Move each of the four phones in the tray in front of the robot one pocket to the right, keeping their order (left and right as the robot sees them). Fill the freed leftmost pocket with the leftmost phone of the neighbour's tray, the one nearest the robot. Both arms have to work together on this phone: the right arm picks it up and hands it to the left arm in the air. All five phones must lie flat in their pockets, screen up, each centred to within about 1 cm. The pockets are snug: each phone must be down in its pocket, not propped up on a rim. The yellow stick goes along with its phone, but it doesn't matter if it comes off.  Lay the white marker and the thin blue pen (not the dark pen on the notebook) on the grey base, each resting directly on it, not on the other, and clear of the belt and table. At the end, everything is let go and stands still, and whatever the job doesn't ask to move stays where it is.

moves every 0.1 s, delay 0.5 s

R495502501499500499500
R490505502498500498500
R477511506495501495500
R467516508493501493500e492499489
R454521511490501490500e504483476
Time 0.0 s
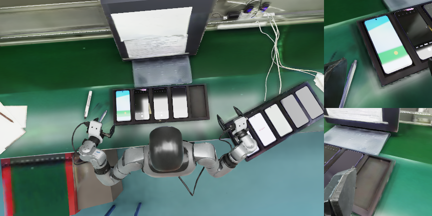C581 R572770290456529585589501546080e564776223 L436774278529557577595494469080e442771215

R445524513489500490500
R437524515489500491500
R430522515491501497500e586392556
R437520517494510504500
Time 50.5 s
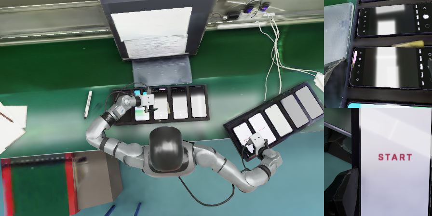C581 R608798255476589540586500552075e583733217 L495787306577562518510516402079e431747261

L502499499
hold
hold
hold
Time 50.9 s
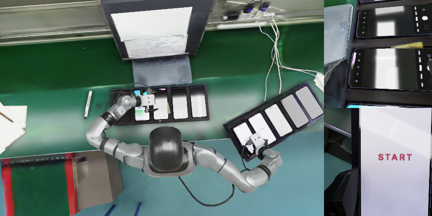C581 R608798255476588540586500552075e583733217 L495786306577561518510516402079e431747261

R499498501
R498496502
R493493509501498500490
R488491514501495501490
R479488524503490503490
R473487531505487505490
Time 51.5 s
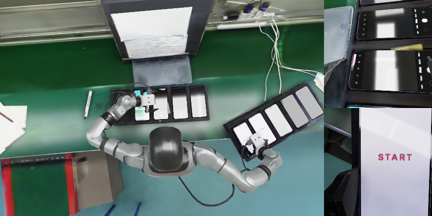C581 R607797255476589540585500552075e583732217 L496786306578560518510516402079e431747261

R466487540506482507490
R462488544507478508490
R459489548508476508490
R457490548508475509490
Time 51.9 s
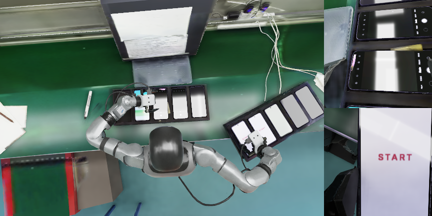C581 R602794260471588538581501559075e584730219 L496786306578560518510516402079e431747261

R456492545507475509490
R457492542506476509490e508513537
R456495536505478506490e505510534
R454498532504480503490
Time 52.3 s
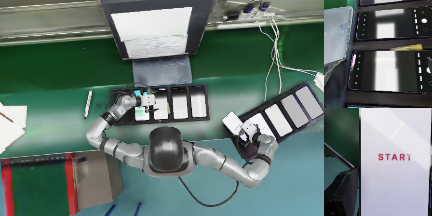C581 R589790277454581535562501579075e587730227 L496786306578560518510516402079e431747261

R452502523502482499490
R450504518502484497490
R448506512502486493490
R448507510502487491490
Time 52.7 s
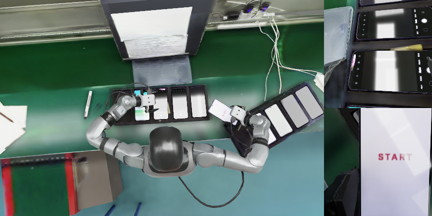C581 R575786292438574528538497592075e590733238 L496786306578560518510516402079e431747261

R448507509502487490490
R448507510503487490490
R451508509502488489490
R454508509503489488490
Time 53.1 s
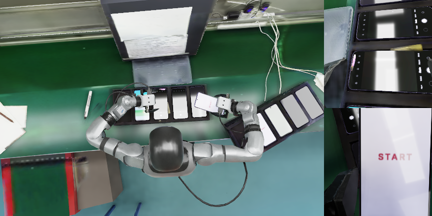C581 R558786301435573519518491598075e589736249 L496786306578560518510516402079e431747261

R463506509503491489490
R470505508503492491490
R481502508503495493490
R486500507504496495490
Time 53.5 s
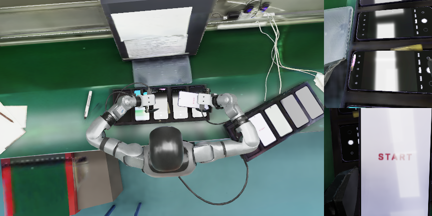C581 R538786305439578512501486599075e587742259 L496786306578560518510516402079e431747261

R493497506504498497490
R495495506504498498490
R496493506504498499490
R496493506505498500490
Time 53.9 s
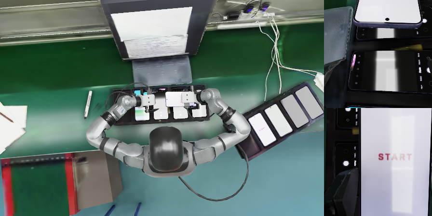C581 R526788307445583506490486599075e582747269 L496786306578560518510516402079e431747261

R497493506505498500490
R497493506505498500490
R497493505504499500490
R498496503
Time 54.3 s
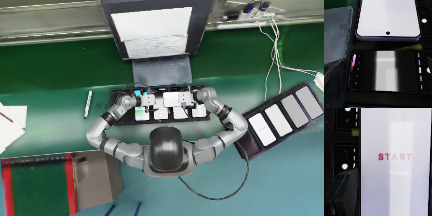C581 R525790307447585505489487599075e580748271 L496786306578560518510516402079e431747261

R499498502
R499498502
R499499501
hold
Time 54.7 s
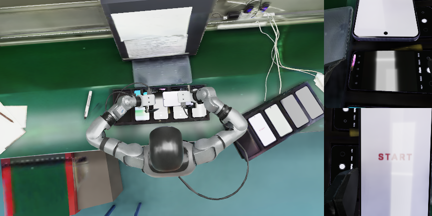C581 R524788308447585507488484598075e580748272 L496786306578560518510516402079e431747261

hold
hold
hold
L502498501
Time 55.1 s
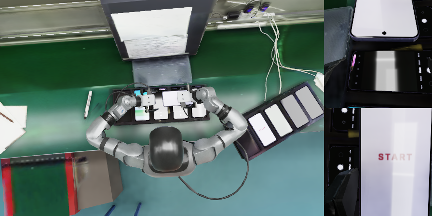C581 R524788308447584508488483598075e580748272 L496786306578560518510516402079e431747261

L505497502
L508496503500501500500
L510495503501502501500
L511497503
L512499503
L514501502
L514502502
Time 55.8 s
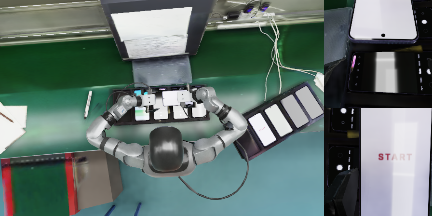C581 R524788308447584508488483598075e580748272 L498785306578560517509516402079e432748263

L515503502
L516503502
L517502502
L517503503
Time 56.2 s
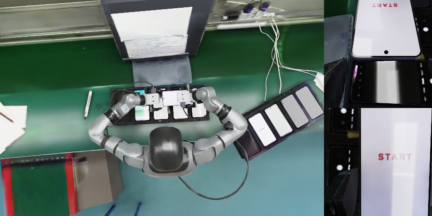C581 R524788308447584508488483598075e580748272 L502784307578560517508517402079e434749266

L515503503
L512503503
L506502502
L502501501
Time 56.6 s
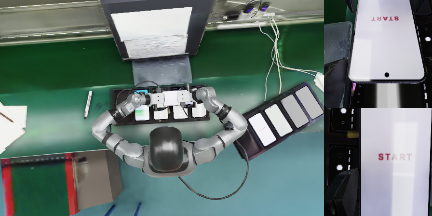C581 R524788308447584508488483598075e580748272 L508785307578560516507517402079e437750269

L500500501500500501483
L500500501500500500483
L500500501500500500488
L500500501500500500488
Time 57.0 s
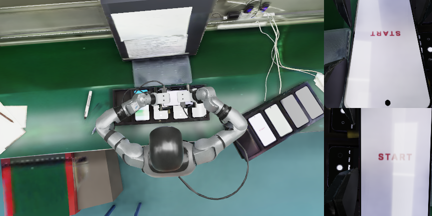C581 R524788308447584508488483598075e580748272 L513786308578560516508517402079e440751272

L500500501500500500488
hold
hold
hold
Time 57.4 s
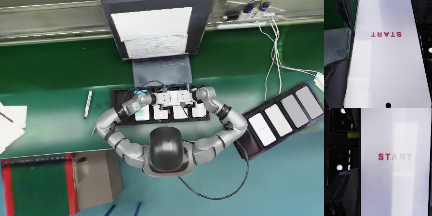C581 R524788308447584508488483598075e580748272 L513786308578560516508516402076e440751273

hold
R500500500500499500514
R500500500500499500505
hold
R502501500 L502497499
R502501500 L502497499
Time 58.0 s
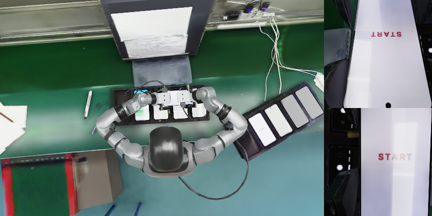C581 R524788308447585508488483598075e580748272 L513786308578560516508516402076e440751273

L502498499
L501498500
L501498500
R502498500
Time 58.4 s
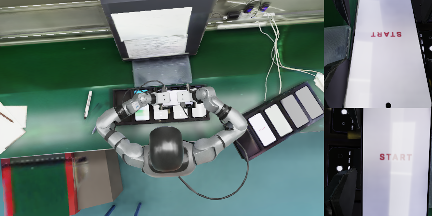C581 R524788308446584508487483598079e580748272 L512787308577561516509516402076e440751273

R503496500
R506491499
R508488498500501501500
R515486498501505503500 L496500501501498500490
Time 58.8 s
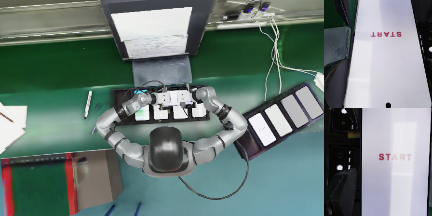C581 R524788308447584507487483598079e580748272 L513786308578561516508516402076e440751273

R521486498501508505500 L493500502501495500490
R529488501502513508500 L484501504501490499490
R532488504503517511500 L478502504500486498490
R535489506504520512500 L467502507501479497490
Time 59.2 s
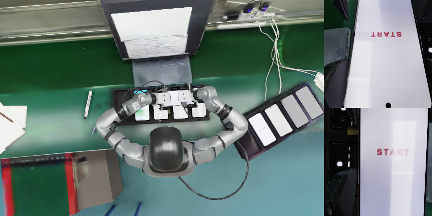C581 R526786309448585509488483598079e582746270 L513786308578561516508516402076e440751272

R534486509505520512500 L463500508502475495490
R530485510506520513500 L459499509502472494490
R528485511507521513500e504500472 L459498509503471493490
R523485511507523513500e503509474 L459498508503471494490
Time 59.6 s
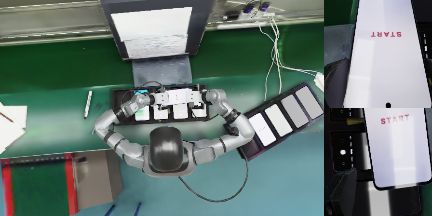C581 R537784307445582516504484599079e586742261 L508786309576560525518517403076e437751269

R520484512508523512500 L459499507503471494490
R518487509506523511500 L460501500502471494490e492494471
R517491506504522511500 L459504494500471494490e493493471
R517493504503522511500 L460505485499471494490
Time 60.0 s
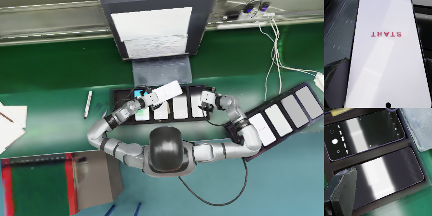C581 R550784307442575531532485594079e590738250 L493788312566556550550517415076e430749258

R518495504503523510500 L461503482500470494490
R518496503502523511500 L462507476499470494490
R518496502502523511500 L463510472498470494490
R517497501501521510500 L463513470497472494490
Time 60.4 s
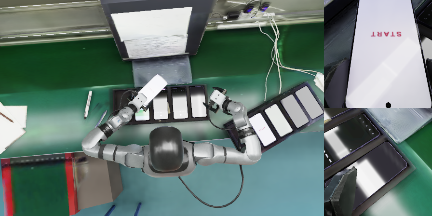C581 R557781310445565553559486579079e590742241 L478790311547553571578513439076e427746248

R515498500501518509500 L465514470496473494490
R510499499500513507500 L470515474497478495490
R507500499500509505500 L476516477497482497490
R503501498499505502500 L484517482497488498490
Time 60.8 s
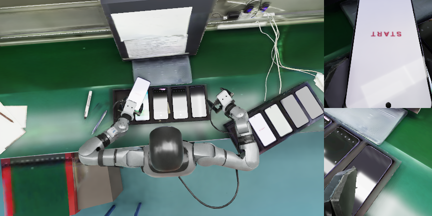C581 R564780312454556569580492559079e589747235 L463792304521551583595508471076e426742241

R501502498 L490519485497493499490
R500502497 L496518489497498500490
R500502497 L498517490497500501490
R499501497 L500513491497501502490
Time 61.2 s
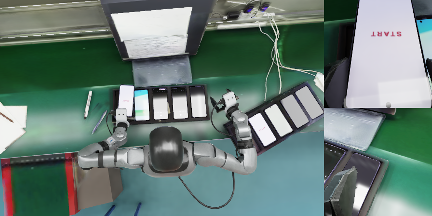C581 R568779312463551577590498544079e588750231 L452796297499553585600500501076e426741238

R499501498 L501511491497502502490
L502509491497503502490
L502508492497503501490
L502507492497502501490
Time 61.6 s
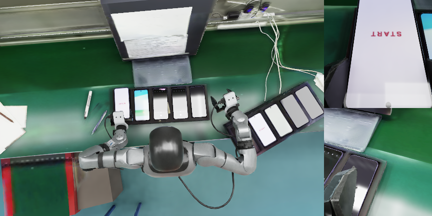C581 R568779312464551578591498542079e588750231 L449800295493553584600498509076e426744236

L502507491497502501490
L502507491497502501490
L503507491497502501490
L502505493497502501490
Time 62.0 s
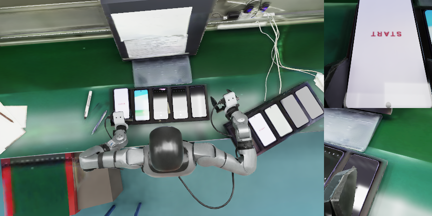C581 R568779312464552578591499542079e587750231 L449801295492553584600499510076e426745236

L501504496
L501502497
hold
hold
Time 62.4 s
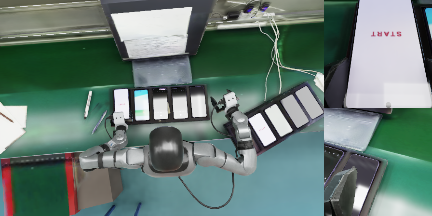C581 R568779312464552578591499542079e587750231 L449802294493554584600500509076e426745236

hold
hold
L499501500
L499503499
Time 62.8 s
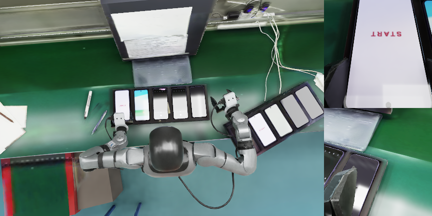C581 R568779312464552578591499542079e588750231 L449803293493555583600500508076e426745236

L499504499
L499504499
L500504500
L499504500
L500505500
L499504500
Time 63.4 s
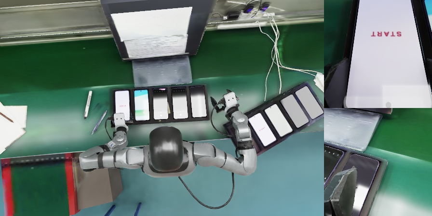C581 R568779312464552578591499542079e588750231 L449804293493556583600501507076e426746236

L500504501
L500504502
L500504502
L500503502
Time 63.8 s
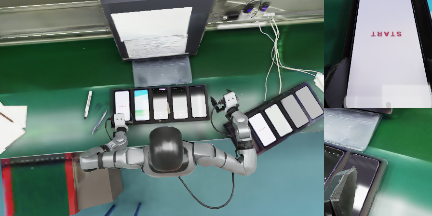C581 R568779312464552578591499542079e588750231 L449805292493556583600501507076e426747235

L500503502
L500504502
L500504501
L500504501
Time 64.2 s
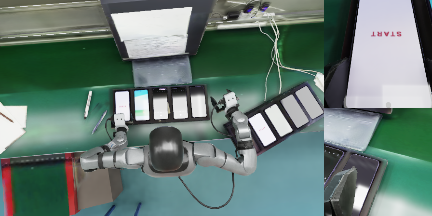C581 R568779312464552578591499542079e588750231 L449806293493556583600501507076e426748235

L500504501
L500504501
L500500500
hold
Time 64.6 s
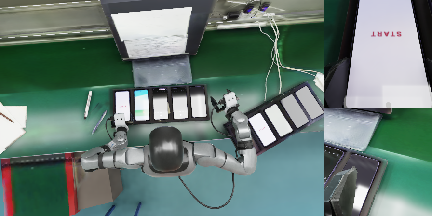C581 R568779312464552578591499542079e588750231 L449807293493556583600501508076e426749235

hold
hold
hold
hold
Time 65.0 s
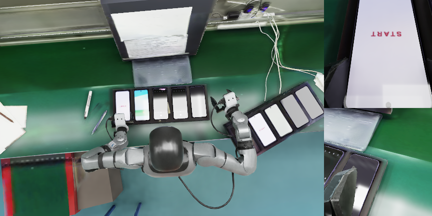C581 R568779312464552578591499542079e588750231 L449808293494555583600500507076e426750235

L500501500500500500514
L500501500500500500505
hold
hold
hold
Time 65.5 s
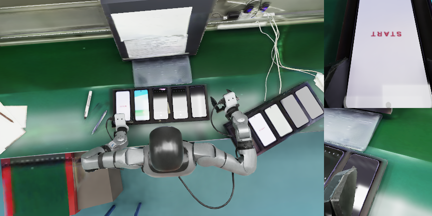C581 R568779312464552578591499542079e588750231 L449808293494555583600501507076e426750235

hold
hold
hold
L500497500
